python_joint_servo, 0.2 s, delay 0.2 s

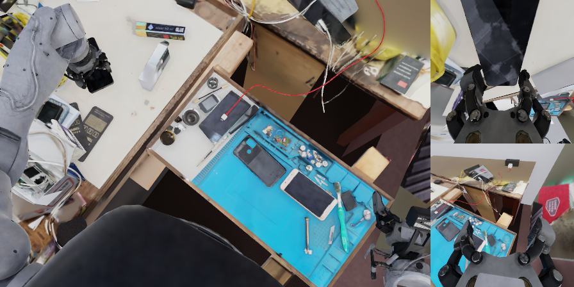R joints -98 -75 115 -113 -61 -30 32, 456 -348 207, 92 26 -28, 26 -96 -3, 120. L joints 56 -50 -78 -61 40 43 -84, 420 493 58, 2 -2 -100, 81 -58 3, 72. Camera 192 -13 1028, 21 11 -97, 47 -88 0
right.servo_j([-1.703, -1.307, 2.008, -1.967, -1.062, -0.532, 0.566])
right.gripper.move(0.120)
left.servo_j([0.976, -0.876, -1.364, -1.064, 0.700, 0.746, -1.459])
left.gripper.move(0.072)

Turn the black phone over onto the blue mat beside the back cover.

right.servo_j([-1.720, -1.277, 1.982, -2.020, -0.866, -0.564, 0.727])
left.servo_j([1.196, -0.742, -1.494, -1.340, 0.383, 0.619, -1.400])
left.gripper.move(0.032)
